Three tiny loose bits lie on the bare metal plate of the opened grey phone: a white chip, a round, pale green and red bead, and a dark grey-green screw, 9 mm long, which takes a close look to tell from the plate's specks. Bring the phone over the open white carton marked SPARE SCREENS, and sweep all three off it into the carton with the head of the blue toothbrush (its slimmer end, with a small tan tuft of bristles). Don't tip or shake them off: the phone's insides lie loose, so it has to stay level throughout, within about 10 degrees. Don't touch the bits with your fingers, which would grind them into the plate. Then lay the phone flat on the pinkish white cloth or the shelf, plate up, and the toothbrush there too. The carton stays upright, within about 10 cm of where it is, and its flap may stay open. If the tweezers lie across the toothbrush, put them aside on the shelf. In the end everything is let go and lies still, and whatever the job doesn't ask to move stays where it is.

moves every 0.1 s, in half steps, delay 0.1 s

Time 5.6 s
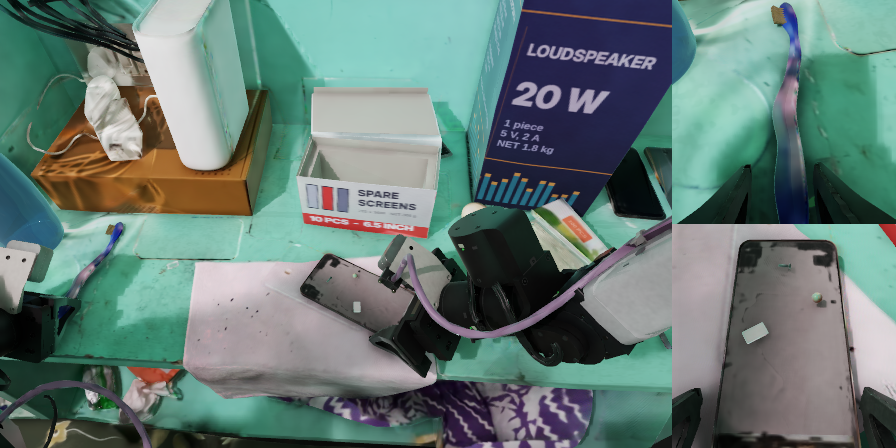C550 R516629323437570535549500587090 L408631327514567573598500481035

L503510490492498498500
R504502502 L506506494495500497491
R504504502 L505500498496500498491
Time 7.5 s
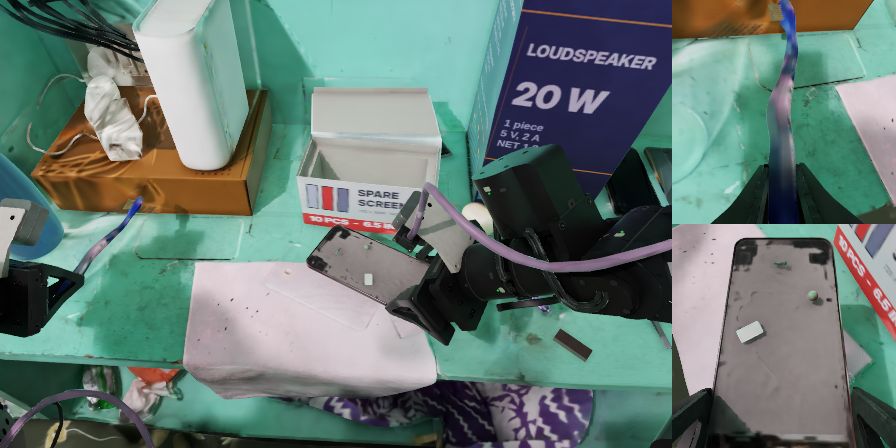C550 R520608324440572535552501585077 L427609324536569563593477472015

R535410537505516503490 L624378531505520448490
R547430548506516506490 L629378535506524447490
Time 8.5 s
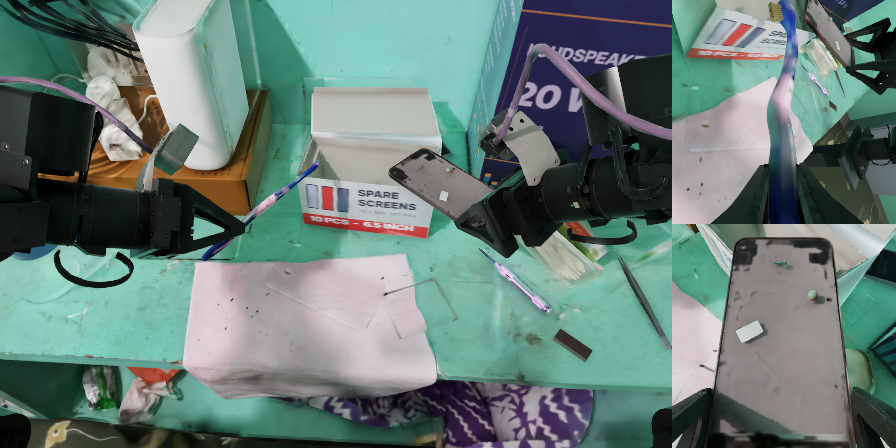C550 R544601344452572550574502567077 L478595330585547524553424462015

R506480531512498504490 L648400550512542436490
R498476521512498504490 L637412540512538440490
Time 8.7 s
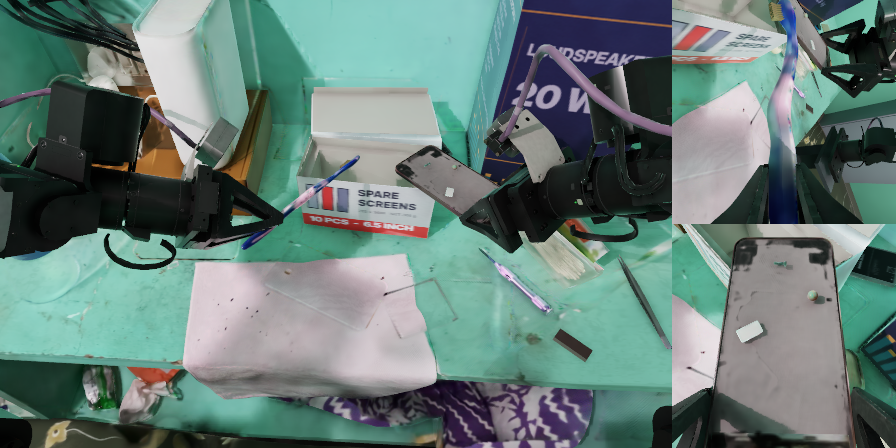C550 R546602346452572551574502567077 L489595333591539515541417463015

R494472519512496504490 L623420533511536447490
R493470517512496504490 L600432517512532457490
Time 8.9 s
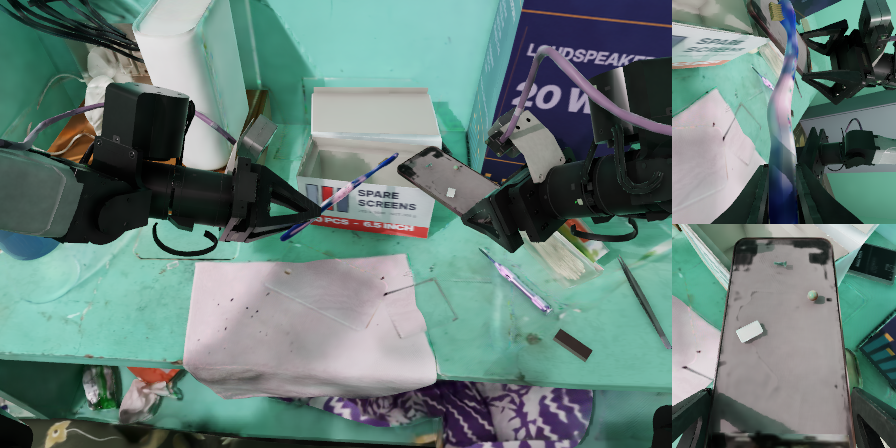C550 R546603346452571551574502567077 L498596336595531507532411466015

R492470514511496506490 L582442504515528465490
R492470514511498506490 L563450489517526473490
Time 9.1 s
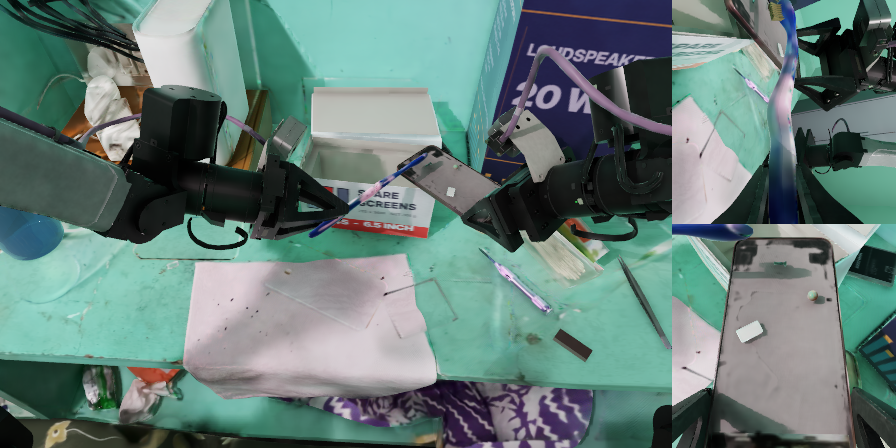C550 R546603346452571551574502567077 L504597336596527501526409468015

R492470514509498505490 L554458479517524477490
R494472515510498503490 L541458483518522480490
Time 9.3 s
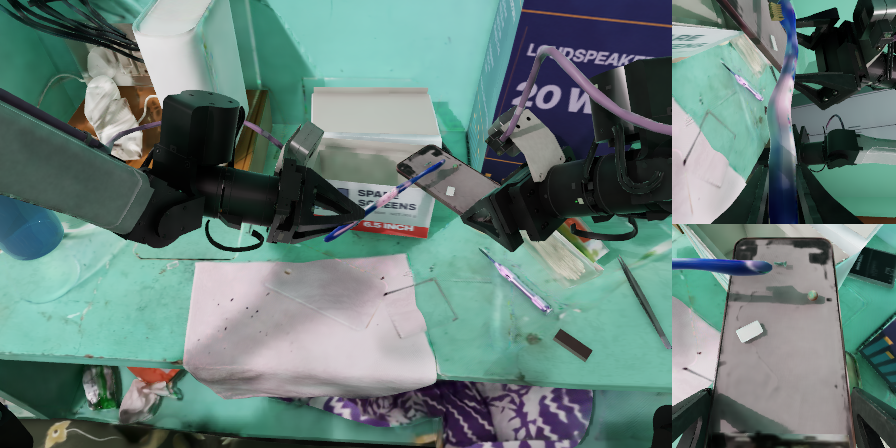C550 R546602347451571551574502568077 L508598334597526497524408469015

R495476513508498502490 L533456489518518480490
R497482510506500501490 L523450499519514481490
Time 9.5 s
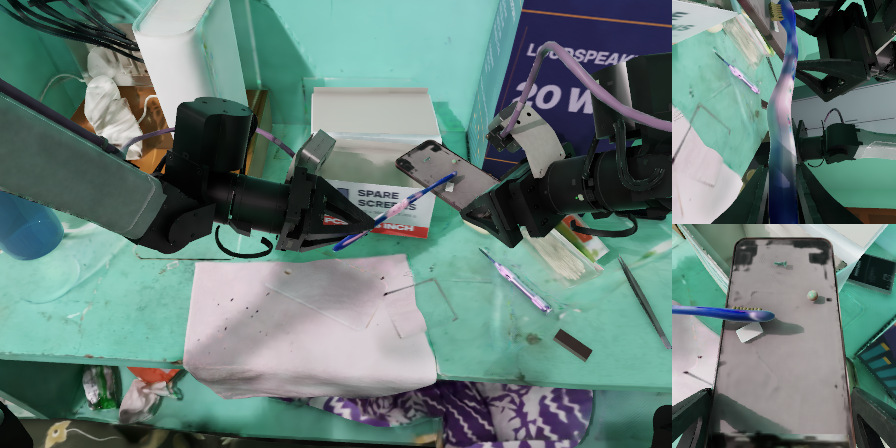C550 R545601348450570552573501568077 L510599332597525494522408469015

R497488505 L518452501519512481490
R498490504 L515454501518512483490
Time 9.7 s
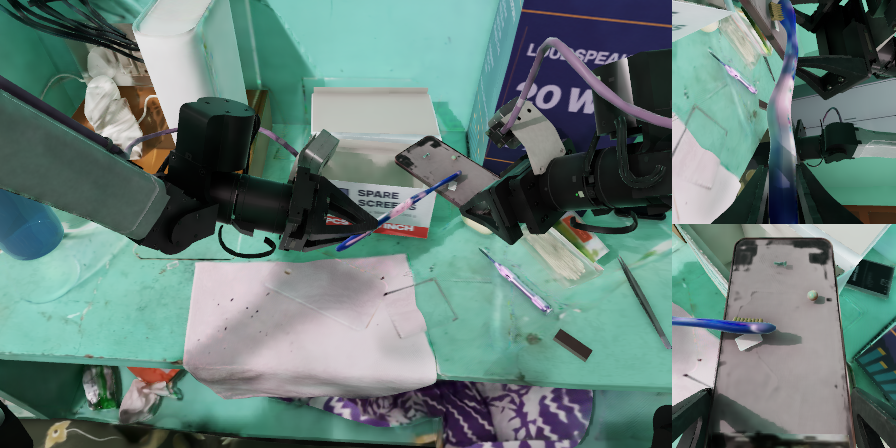C550 R545600348450569552573501568077 L510599332597525494522408468015

R499492502 L515454501518512483490
R499494502 L515454501518512483490
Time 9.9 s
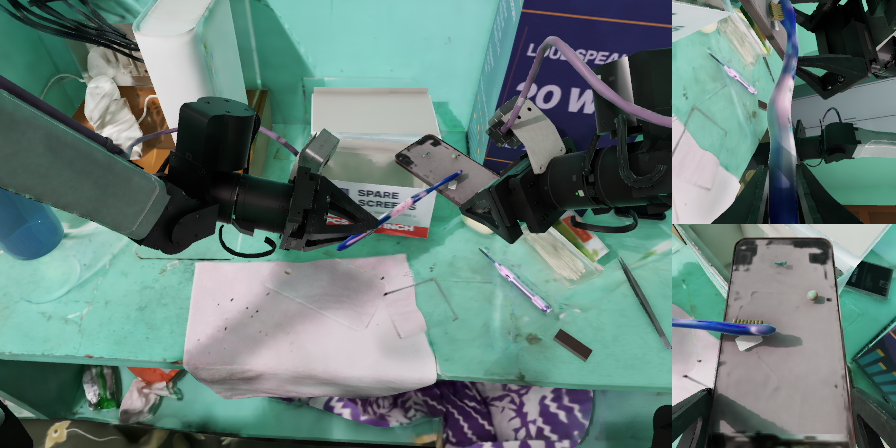C550 R545600348450569553573501568077 L510598332597525494521408468015

R499494502 L515454501517512484490
L512458502517510484490
